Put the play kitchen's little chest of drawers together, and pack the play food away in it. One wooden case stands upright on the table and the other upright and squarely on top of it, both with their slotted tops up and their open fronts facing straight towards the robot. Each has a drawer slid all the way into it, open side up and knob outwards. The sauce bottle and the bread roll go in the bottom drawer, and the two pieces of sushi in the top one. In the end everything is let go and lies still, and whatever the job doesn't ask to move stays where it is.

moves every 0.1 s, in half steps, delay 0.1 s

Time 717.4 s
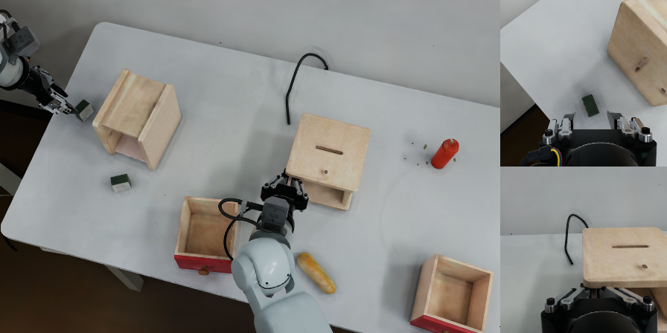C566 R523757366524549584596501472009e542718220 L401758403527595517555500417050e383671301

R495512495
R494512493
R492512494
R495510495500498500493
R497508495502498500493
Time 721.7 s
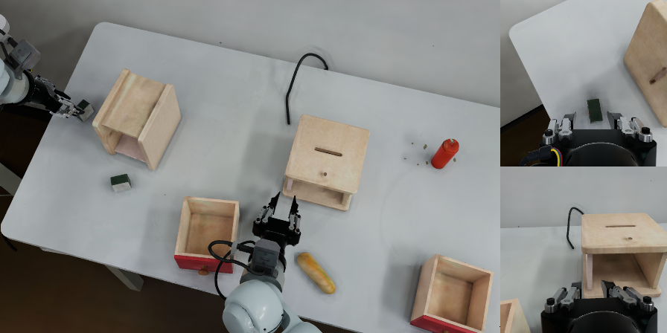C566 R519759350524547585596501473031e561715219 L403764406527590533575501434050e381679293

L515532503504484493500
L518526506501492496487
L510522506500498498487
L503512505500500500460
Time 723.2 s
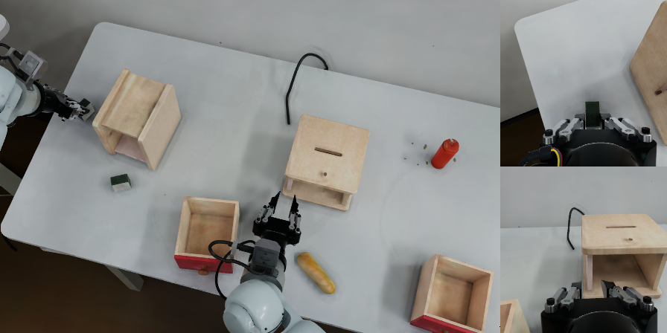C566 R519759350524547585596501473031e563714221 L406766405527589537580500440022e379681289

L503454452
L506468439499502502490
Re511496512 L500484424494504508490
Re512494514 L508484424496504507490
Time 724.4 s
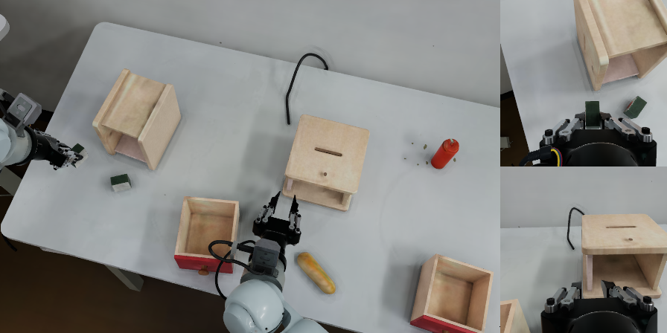C566 R519759350524547585596501473031e565713222 L412753366522593530581500441022e352646274

R503500489496498499500e519492503 L529484435497502503490
R509496479496494499500 L533484434495502503490
R515494468487486497508 L543482440495502503490
R516500457476480494508 L542480444
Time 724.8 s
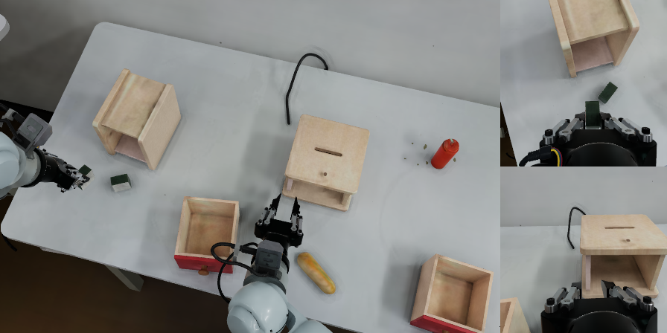C566 R520758346519551584598499478034e570711222 L418751354520594527581500441022e351639273

R519494460474478494510 L549480449497502503490
R519490469476476494506 L554484452495500503490e510476522
R522488472476476494508 L563482464497502503490
R521488470476476494505 L566482467497502503490
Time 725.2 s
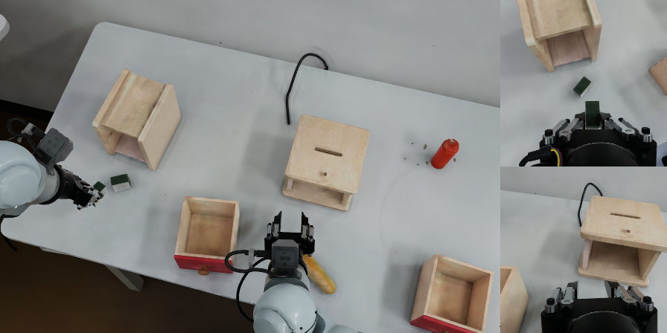C566 R522759338508567574600492497044e582705221 L428748345517595525581500441022e353635277

R521488470476476494508e570448526 L569484471494502501490
R521488470476476494505e573440538 L572484476496502501490
R527486475475474492507 L570484483497502503490
R522488474475474492505 L573484486497502503490
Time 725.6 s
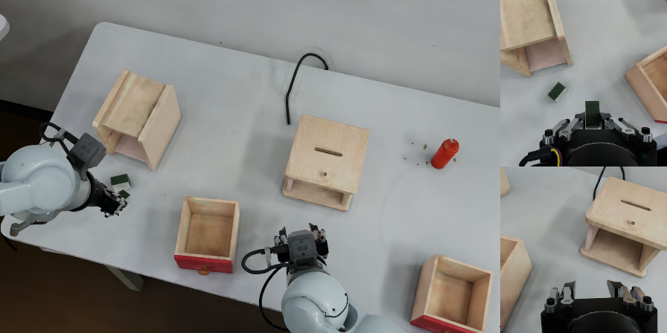C566 R524758330498580560598490517052e595693228 L441745339515597521581500441022e358633287

R524488473475476492506 L574484490497502503490e550480568
R529486474477474489500e576358599 L572484493496500501490e556472569
R532484480477474489500e559350597 L569486495497500503490
R533482482477474489500 L567488498497500505490
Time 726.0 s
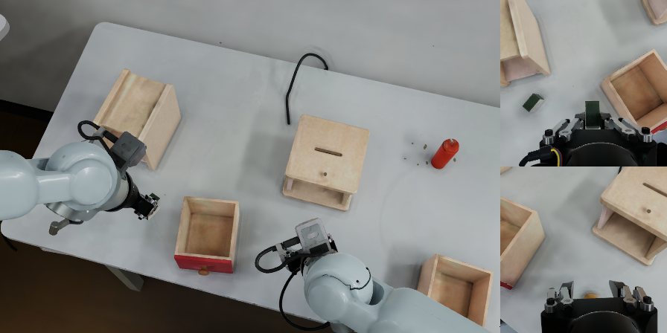C566 R525757321491591541593493537057e606671243 L456743337513598517581500441022e368631300

R534484486479474489500 L570490499
R532488486479476489500e501352586 L568490502498500500490
R526490496487486491500e492394562 L541496500e548470536
R521490503492488492500 L534496506e547466532
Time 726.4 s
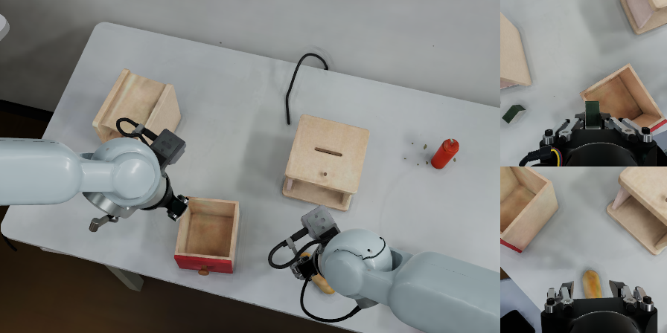C566 R530756317490596526585495552057e609647258 L469741336512598515581499441022e380628310

R511500487486486495500 L531498507
R511502487486486495500e476428545 L534498504500500502490
R513500495490490494500e477436541 L528498504
R510504500495492495500 L523502503e533482519
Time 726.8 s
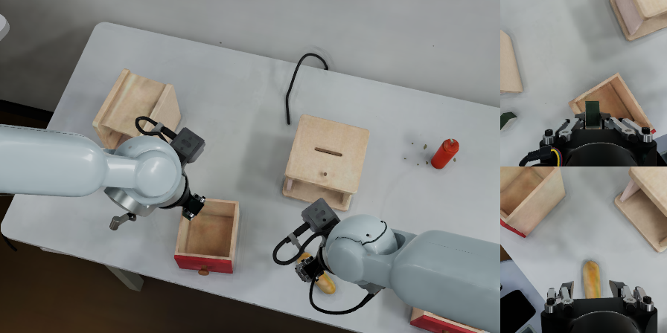C566 R531756313491598515580498560057e606635265 L475741336511598515581500441022e387624315

R506510501495494497500 L517506504e532480515
R505516497495496497500e478472528 L511506503
R506514499496496499500e473462531 L511504503
R508512498495496497500 L513504501
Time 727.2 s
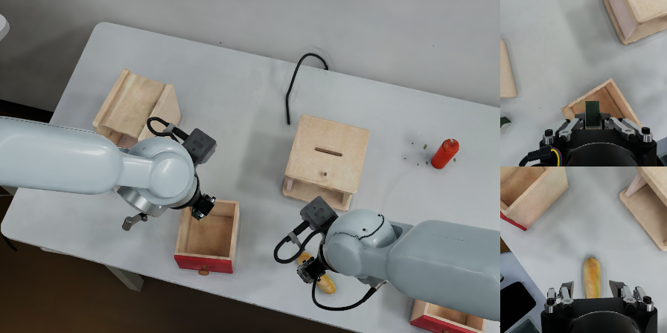C566 R531759312490599511578501563057e602630270 L478742336511598516581500441022e393622317

R509512502497496497500 L513506501e525488510
R503510497e474472527 L511504503e525484510
R504506499e477472522 L503502503
R507500502
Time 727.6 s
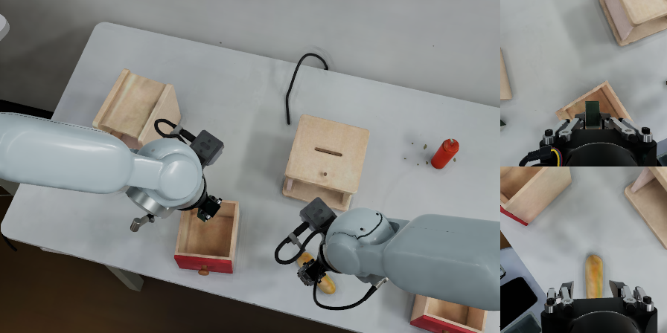C566 R532760311491599509577501564057e599626273 L480743336511598516581500441022e396621319

R503500503
hold
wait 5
L500512500498500500490
L500524500
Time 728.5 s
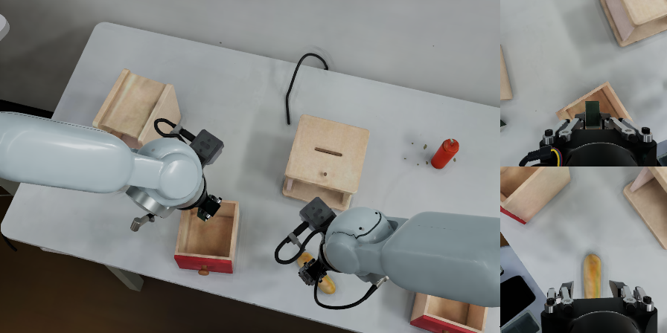C566 R532760312491599510577500564057e597624275 L481744337511598515581500441022e397622319

Re474470521 L500548498
Re465460527 L500562498
R502498501 L497572495
L497574497
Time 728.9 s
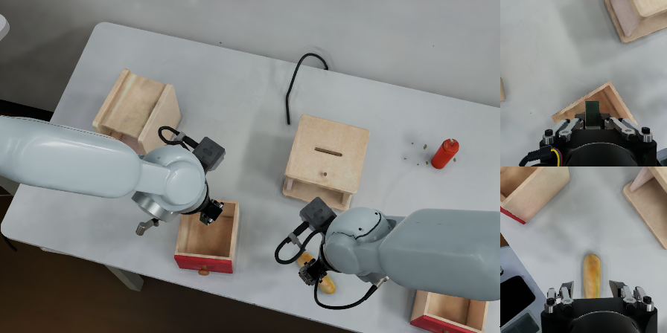C566 R532760312492599509577500564057e594620278 L481754337511598515581500441022e400627321

Re466464523 L497568495
Re457456527 L497560497
R506498501 L498542499
L498530499
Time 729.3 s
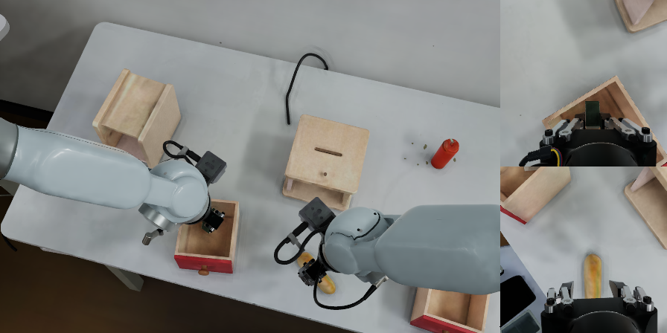C566 R532760312492599510577500564057e590616280 L480766337511598515581500441022e403633322

Re475478514 L500516498500500500514
Re475478514 L499508496498502500512
L500502498500502500510
hold
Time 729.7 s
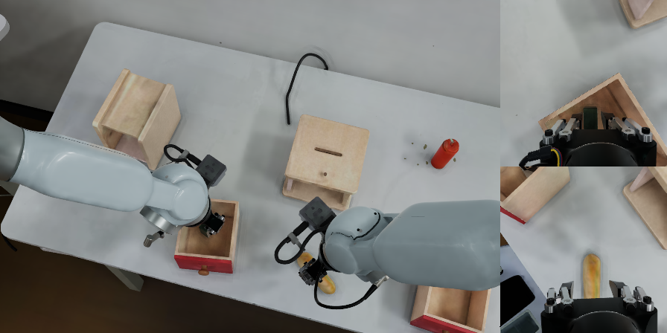C566 R532760312492599510577500564057e588614281 L480767337511598514581499441032e404635322

hold
hold
hold
R499510502
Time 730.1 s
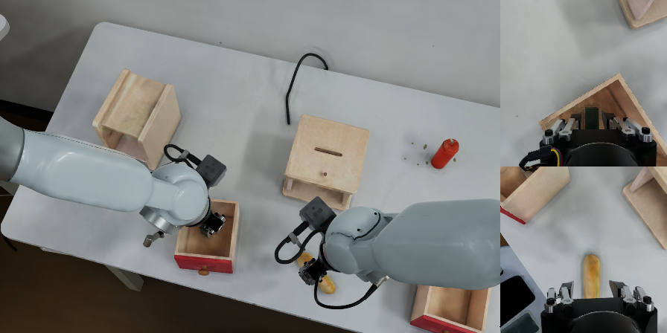C566 R532760312492599510577500564057e587614282 L480767337511598515581500441033e404635322

R499520504
R499538506
R499548506e473528525
R499546502500500500495e473526523 L500486500
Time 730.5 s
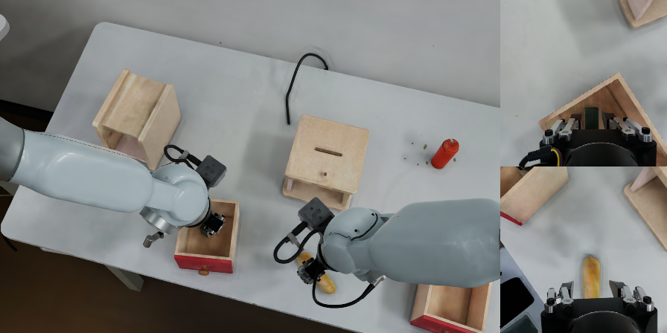C566 R531766313491599510577501564057e586617284 L480767336511598515581500441033e403634322

R499540502500498498495 L500474500
R498532500498500499488 L502450501
R498526500500500500490 L505434503
R500514500500500500460 L505422505
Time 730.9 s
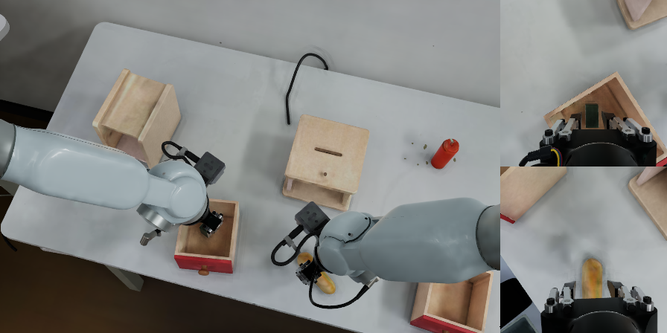C566 R531772314491599510577500564046e582621287 L480760336510598514581500441033e401630321

R502506500500500500460 L505422505
R502502501500500500466 L498424509501498494500
R502502501500500500470 L491428513500496490500
R502490501500500500470 L472448519499488480500
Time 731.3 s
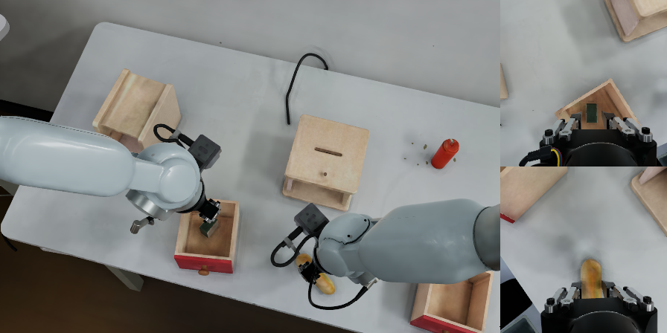C566 R531772313491599510577501564032e582621287 L478746337513598514581498442033e392624316

R502480501500500498470 L463466526499484469500
R508458500 L452484524498480466500
R513444501 L456492521497480464500
R527438500502506501490 L458496521495480464500
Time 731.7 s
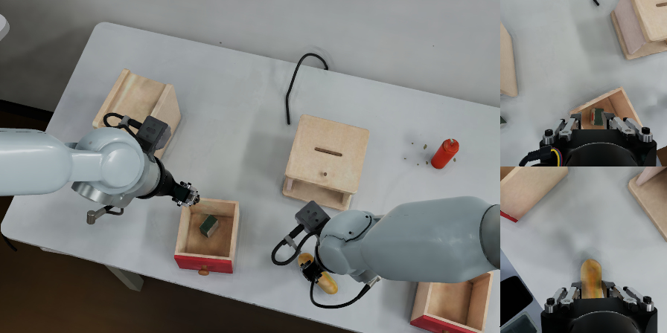C566 R532766313492599509576500565032e584616284 L471740342535592516584476452033e373625304

R538440497502508501490 L456500521496478466500
R548444492500508500490e526442463 L453502526498478466500
R550448494500510500490e520442462 L452504524496480466500
R554452493502510500490 L451506526496478466500
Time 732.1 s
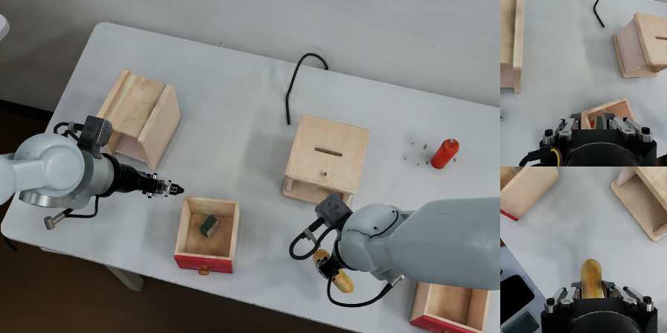C566 R540755311492599510580501560032e589606277 L463740346555581519581453464033e360629290

R555454491502510500490 L451504528498478466500
R559458490500510500490 L448506525496480466500
R560462492500510500490e518456456 L448506525496480466500
R564468491502510500490e514458457 L449506527498478467500
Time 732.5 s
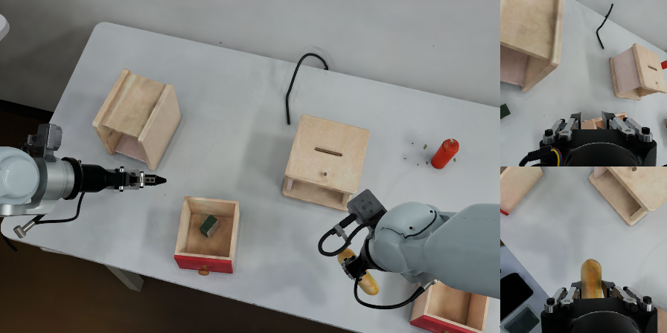C566 R551747309493599510584501555032e594598269 L455739351572564527569432476033e355633281

R566470490502510500490 L447510525496478468500
R567478488500510500490 L448508523496480466505
R567482488500510500490 L447510525496480468505
R569490489500510500490 L448512523496480468500
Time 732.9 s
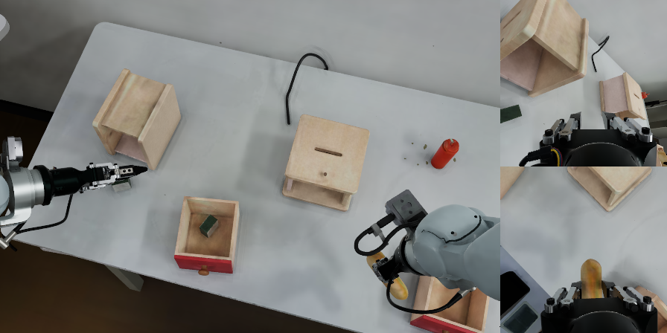C566 R563743306493599510587501550032e598592261 L446739356581545537552416487037e354636280

R572492491502510500490e511482469 L452510524496480468500
R574496490502510500490e508482473 L450512523496480468500
R573496488500510498490 L452512522496482468500
R574498490502510500490 L452512524496482468500e516550515
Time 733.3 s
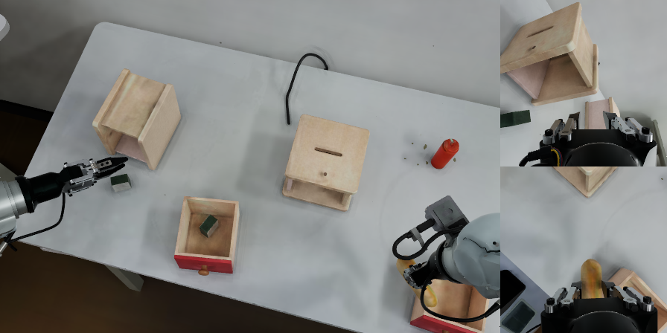C566 R577742303494599511590501544032e601590254 L437739360584524548530405495037e357642284

R569500489502510500490 L455508525499482469500e515554509
R546500493500508500490 L469506516500488482500
R536502497500506500490 L475508514498492484500
R538504497 L475498525499490480500
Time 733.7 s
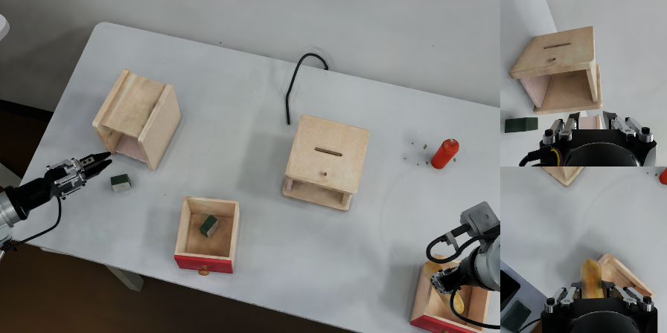C566 R587742302494599511592501540032e604590249 L430739364583510555513401498037e360650286

R540504494 L475504523498490484500
R530502497502504500490 L478502518499492488500e502532489
R522506499e516512482 L488500519500494492500e498530484
R518510500e515516486 L493500520501496494500
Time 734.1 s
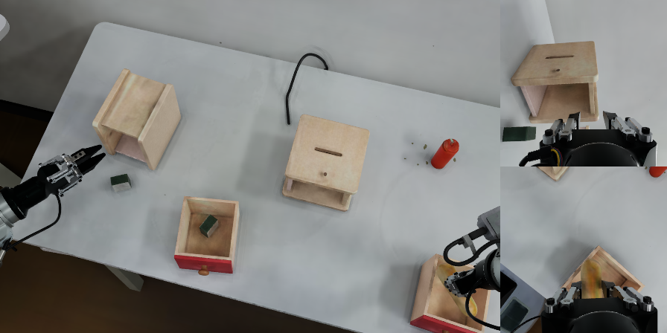C566 R593743300495599511592500539032e605591247 L427740367580503560504400500037e361655287

R515512501 L497498519
R512512497 L501496520501498496500
R510512498 L499496521501496496500e502520489
R512512497 L500498518501496496500e499522486
